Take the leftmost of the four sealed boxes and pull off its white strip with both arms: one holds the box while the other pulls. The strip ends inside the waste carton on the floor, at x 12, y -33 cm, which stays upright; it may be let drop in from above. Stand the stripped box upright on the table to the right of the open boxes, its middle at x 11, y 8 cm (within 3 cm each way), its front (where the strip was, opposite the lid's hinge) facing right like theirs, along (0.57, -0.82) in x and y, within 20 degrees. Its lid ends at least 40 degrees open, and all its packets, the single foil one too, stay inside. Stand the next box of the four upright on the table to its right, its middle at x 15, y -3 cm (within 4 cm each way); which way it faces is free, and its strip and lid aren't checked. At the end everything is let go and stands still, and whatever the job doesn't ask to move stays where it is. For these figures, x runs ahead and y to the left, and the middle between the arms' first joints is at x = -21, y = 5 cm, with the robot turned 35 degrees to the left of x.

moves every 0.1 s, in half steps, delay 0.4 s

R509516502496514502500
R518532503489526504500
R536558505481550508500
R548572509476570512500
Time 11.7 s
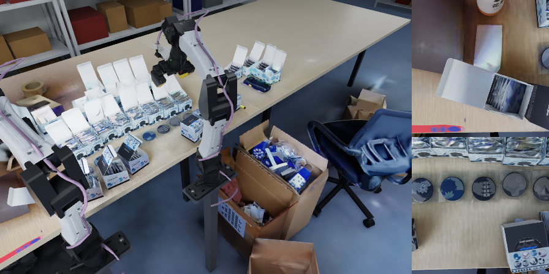C540 R465631487469589534577502564094 L362629398469588536576500565094

R559588512472592517500
R563596516468604519500
R565602520468612519500
R563600523468614519500
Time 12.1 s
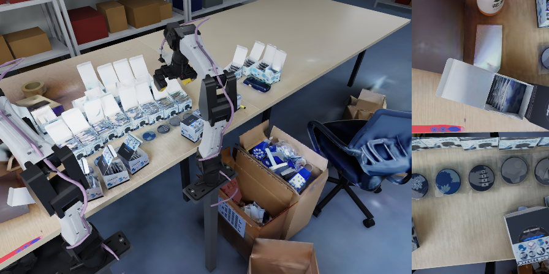C540 R470640486475592529587509548094 L362629398469588536576500565094

R553594520472606517500
R544592521472600517500
R531592519475590516500
R523590515476586515500
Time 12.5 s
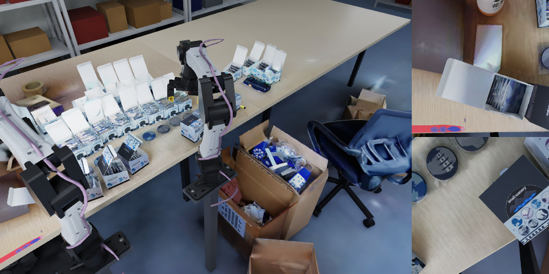C540 R481658486483596521598519494094 L362629398469588536576500565094

R510558513486560512500
R502528511494536508500
R497506510500518507500
R496502505501510506500
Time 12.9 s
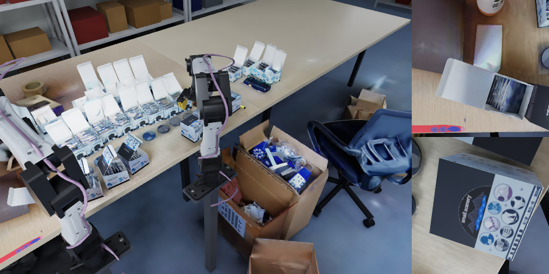C540 R488673488486598512583518447094 L362629398469588536576500565094

R498502499499506504500
hold
R501504496
R501504496
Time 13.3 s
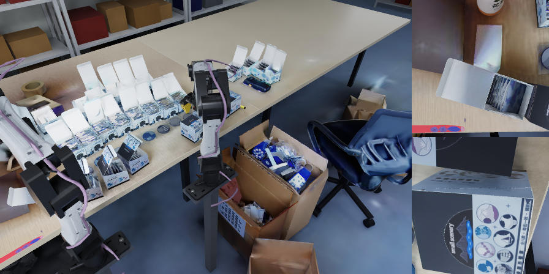C540 R488676489486598512575519436094 L362629398469588536576500565094

R501504496
R501504496
R501504496
R501504496
R501504496
R501504496
R501502496
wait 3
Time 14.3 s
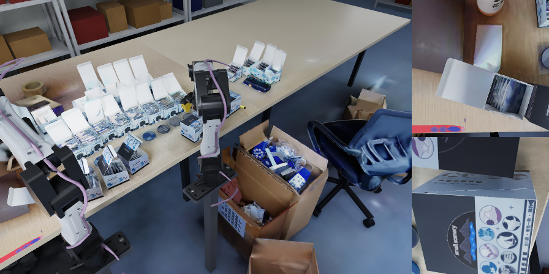C540 R488677489485598513573520435094 L362629398469588536576500565094

R496512499
R493524500
R488532506
R483534512
R480532520
R476530522
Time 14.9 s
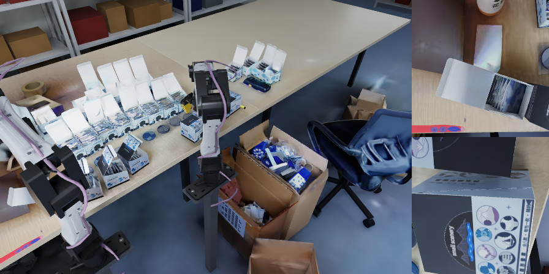C540 R488678489484598512573519434094 L362629398469588536576500565094

R481528518501498496500
R486528515498498493500
R494528508491498486500
R499528504486498479500
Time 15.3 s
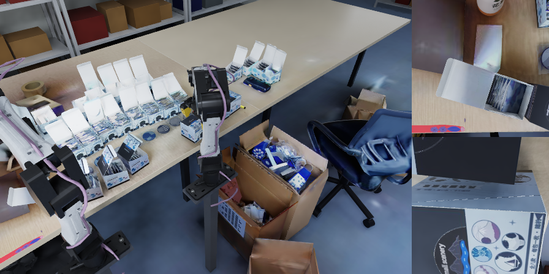C540 R486684490484598511572519433094 L362629398469588536576500565094

R502524504482498474500
R505516506482498471500
R507504508490500477500
R509496504495500484500
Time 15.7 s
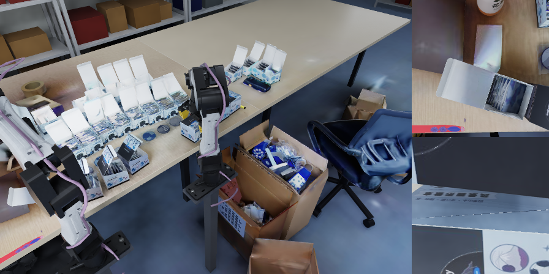C540 R484689490487599505573513433094 L362629398469588536576500565094

R508492499498500489500
R506492502499498492500
R503492502500498493500
R502492504500498493500
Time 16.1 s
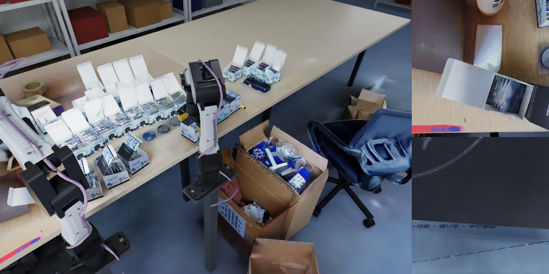C540 R484692492496600499574503433094 L362629398469588536576500565094

R502492504500498493500
R502490504500498493500
R502490504500496493500
R502492504500496493500
R502492504500496493500
R501492506500496493500
R499490504500496493500
R499490504499496494495
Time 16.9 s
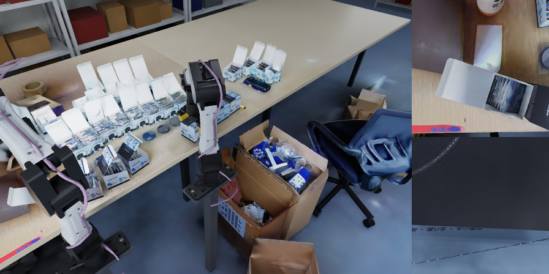C540 R485692491497600498574501432094 L362629398469588536576500565094

R501492506501496496495
R502492504501498496494
R502492504499498494494
R502492504499498494494
R502492504501498496494
R502492504501498496494
R502492504499496494495
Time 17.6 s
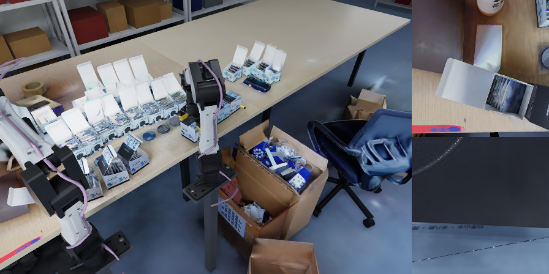C540 R485692491497600498574501432086 L362629398469588536576500565094

R500492503499498494507
R496480499501498496500
R489468494501498496500
R477458485501488496500
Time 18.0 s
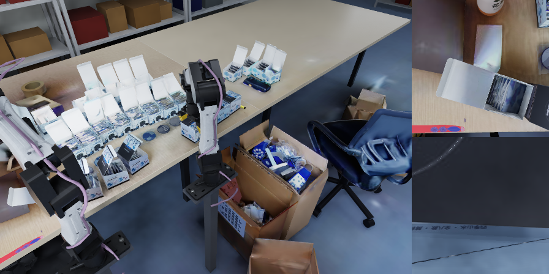C540 R485692491497600498574501432084 L362629398469588536576500565094

R467452480504478495500
R466456479505452496500
R471464483505430496500
R476474489505406496500
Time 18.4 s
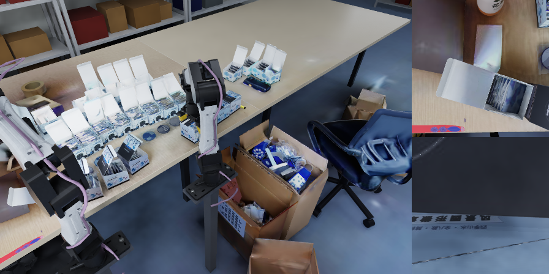C540 R483691490498600497574499433084 L362629398469588536576500565094

R479478494505390496500
R480480497507380498500
R478480499507376498500
R478482499507372498500
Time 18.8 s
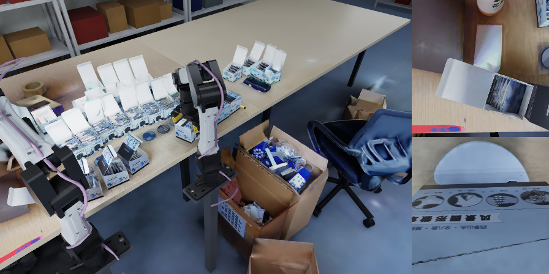C540 R478688486498600496589500455084 L362629398469588536576500565094

R476482499506370499500
R477484500506370499500
R476484499506370499500
R474486501506374499500
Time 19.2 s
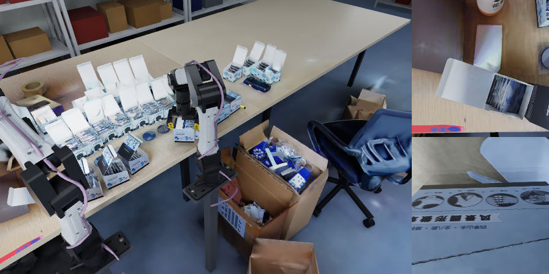C540 R475688484499600496600501509084 L362629398469588536576500565094

R474486501506376499500
R476488502506392499500
R478492503506406499500
R476500502504430501500
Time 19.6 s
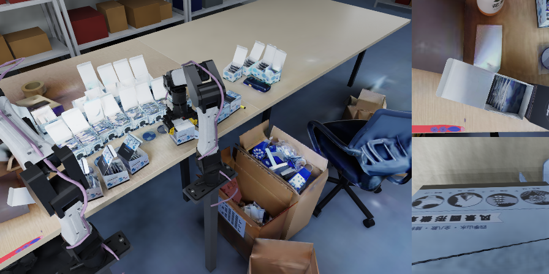C540 R472688483500600497577502563084 L362629398469588536576500565094

R474506501504450501500
R477514500503468500500
R482522497501480498500
R491526496500488497500
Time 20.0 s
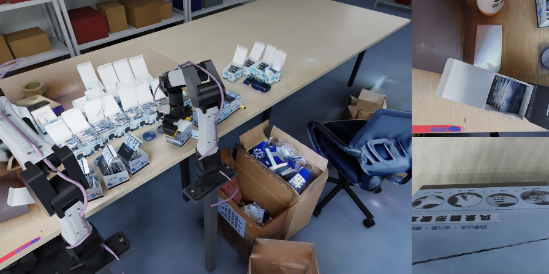C540 R470688482501600498542502591084 L362629398469588536576500565094

R494524495500492497500
R494514498500492497500
R494508498501492498500
R494502498501492498500
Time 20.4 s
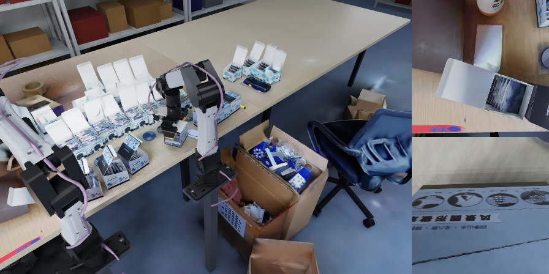C540 R467691482500600499532501595084 L362629398469588536576500565094

R497502498500492497500
R497500498500494497500
R498500496500494497500
R498500496500494497500
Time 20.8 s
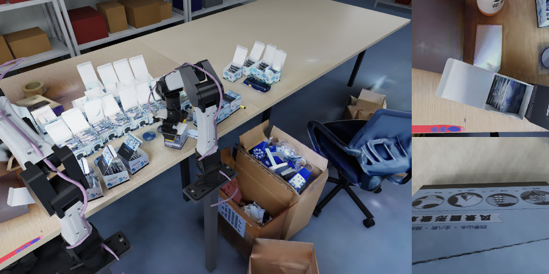C540 R467692482500600499532501595084 L362629398469588536576500565094

R496500495500494497500
R498500496500494497500
R498500496500494497500
R498500496500494497500
R498500496500494497500
R498500496500494497500
R498500496500494497500
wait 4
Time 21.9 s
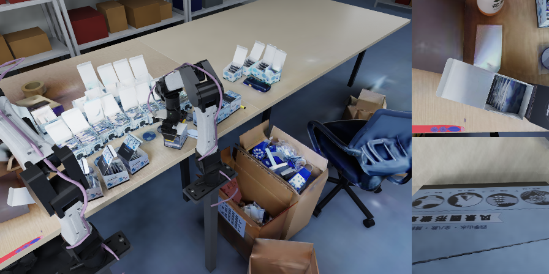C540 R466692482500600499530500595084 L362629398469588536576500565094

R499500502500498500514 L516504512500506500500
R500500500500498500510 L533508525502510501500
R499490502500500500507 L562516550504520501500
R499478502 L584520564506524502500
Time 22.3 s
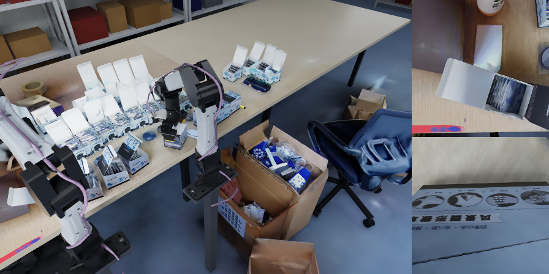C540 R466692482500600500530500596084 L362629398469588536576500565094

R499466502 L602522580510530503500
R496454502 L611522592512530504500
R499448502 L616526601514532505500
R500444500 L617526607516530505500
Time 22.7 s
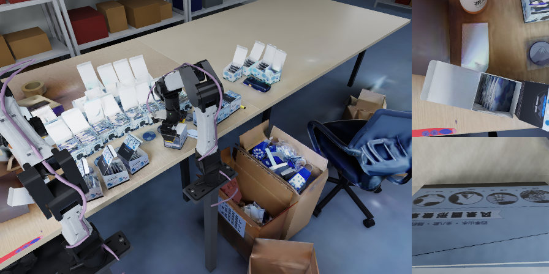C540 R466692482501600499529500596094 L371632405474589539583499556094

R504442501498510499500 L615526610516530505500
R505440504498516499500 L612526613518528503500
R508452506494542498500 L613528619516530502500
R513464510489568494500 L616532621516530502500
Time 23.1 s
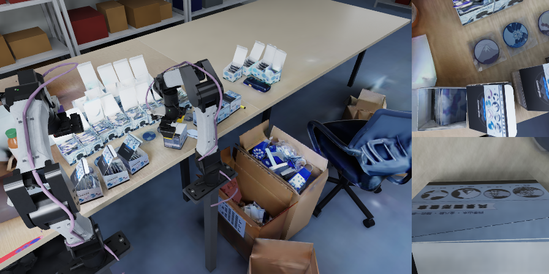C540 R466687482501600499529501596094 L394638420485587547594498533094

R514480511482594491500 L621530622516532502500
R516490512477614490500 L623528622518534503500
R514494511476624489500 L624522625520536503500
R513490510477630490500 L625510626524538501500
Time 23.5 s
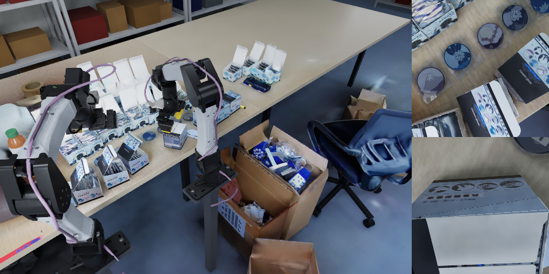C540 R465680484501600499540501592094 L415643437496585553599497511094

R510488510477634490500 L620514619524536501500
R508488509477636490500 L617524610523532500500
R507488510474636491500 L605546593520526497500
R506490512474636491500 L595560580518520496500
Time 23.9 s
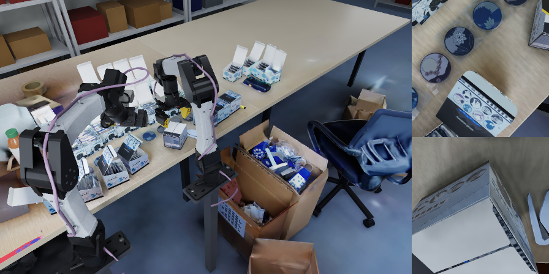C540 R467680488504599488581504559094 L435652453506583555600498491094

R504490505480600493500 L577562564518514496500
R501490496485564496500 L564566551515510497500
R499490492491534498500 L550574536511506498500
R498490493493520500500 L541580529508502499500
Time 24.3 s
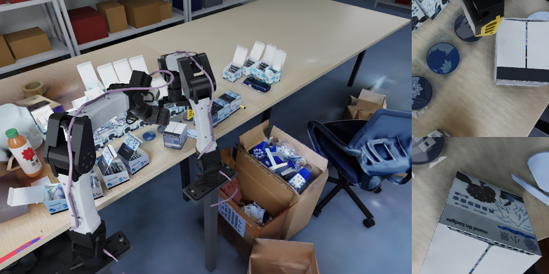C540 R468679492498598479600502499094 L452662467514580558597500477094

R500492497494514501500 L525556519507500498500
R500492497496510502500 L513530515507500498500
R500492497496508502500 L506504515507498498500
R501492498496508502500 L503498512507498498500
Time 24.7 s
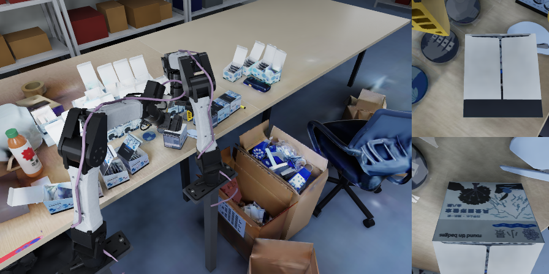C540 R468679492495597476597499476094 L461673472518578560596500472094

R501492498497508500500 L501502508
R501492498497508500500 L501502506
R501492498497508500500 L502504504
R501492498497506500500 L502506504
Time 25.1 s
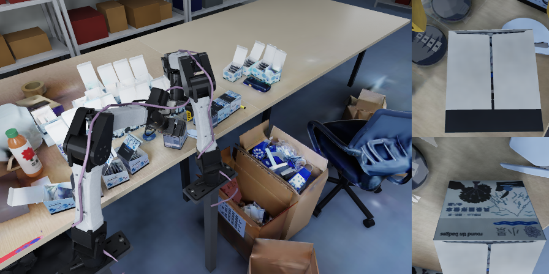C540 R468679491494597475597499475094 L462676473519577561596500471094

R501492498497506500500 L499506504
R501494498497506500500 L499506504
R503494500 L499506504
R501494498 L500506503
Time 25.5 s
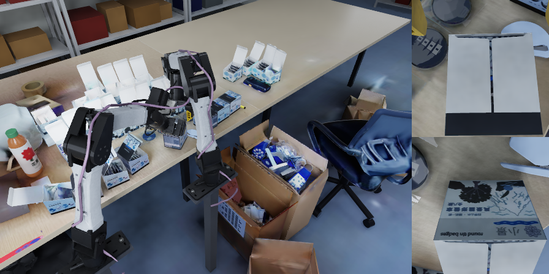C540 R468679491494597475597499474094 L462676474519576562596499471094

R501494498 L500506503
R503494500 L500506503
R503494500 L499508502
R503494500 L499508502
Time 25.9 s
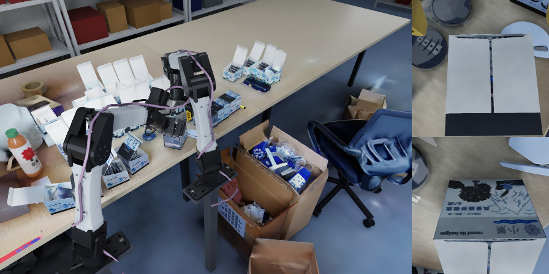C540 R468679491494597475596499474094 L462676474519576562596499471094

R502500497 L500518503504498501500
R503508492 L503530502507500500500
R504514491 L505542504510500497500
R505520486 L510542507512500497500
R504522488 L513538513516502495500
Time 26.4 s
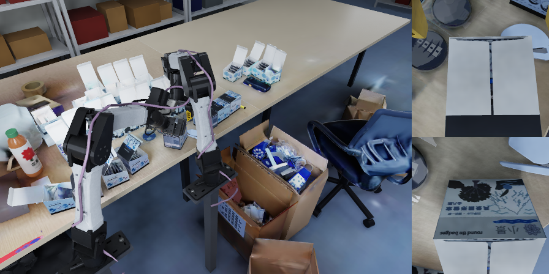C540 R468679491494597475596499473094 L463676474519576563596499471094

R502518491 L515538517518502496500
R499514494 L512536517518502496500
R496512495 L511534518518500496500
R496510495 L510532520521500496500
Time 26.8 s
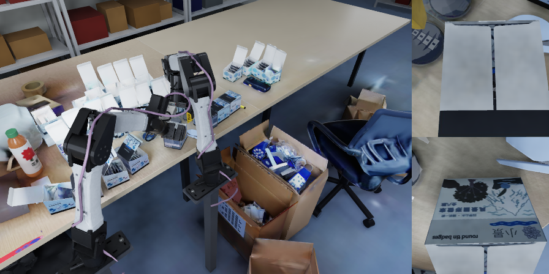C540 R468681490495596473596498473094 L462683473520573565596499471094

R496510495 L510530520521500496500
R498508493 L510532520521500496500
R496508492 L510530520518500496500
R496508492 L510528520520500497500
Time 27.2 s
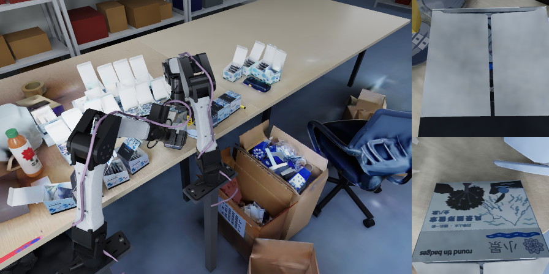C540 R468684489495596473596497472094 L463689474522569569596499471094

R493508492 L508528519520502497500
R493502492 L507518513517502498500
R494498495 L506508509511502498500
R495494496 L505498506508502499500
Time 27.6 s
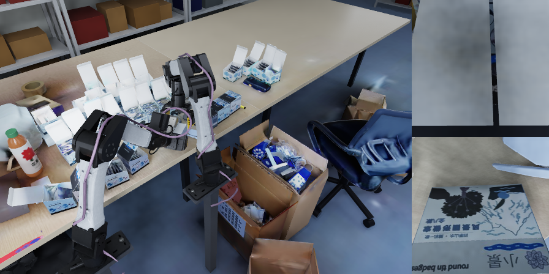C540 R469687488495596472596497471094 L464695476523563574596499472094

R496494495 L505496506507500500500
R496492495 L503500502
R496492495 L502504501
R496492495 L502504501
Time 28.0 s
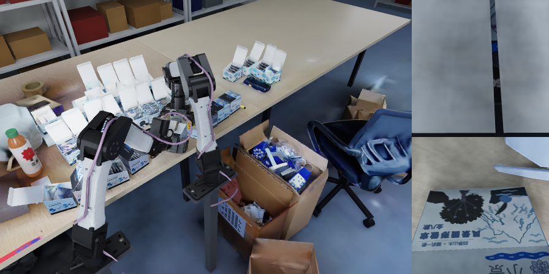C540 R468688488494596473596497471094 L464697478524559577596499471094

R496492495 L503506500
R496492495 L503506500
R496494495 L503506500
R498496496 L503506500
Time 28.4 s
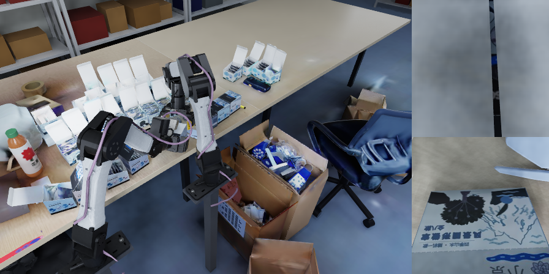C540 R468688488494596473596497471094 L465697478524558578596499472094

L503506500
L501506498
L498508499
L498508499
